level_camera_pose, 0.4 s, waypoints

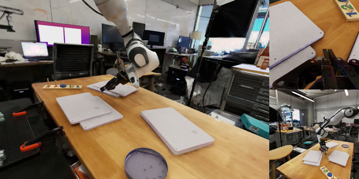R -156 284 748, -82 58 3, -1 -7 100, 2. Camera 333, 3 34 94, 100 -8 0
R461571437418558503499493600002

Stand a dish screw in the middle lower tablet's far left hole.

R462572435420560498498500600000
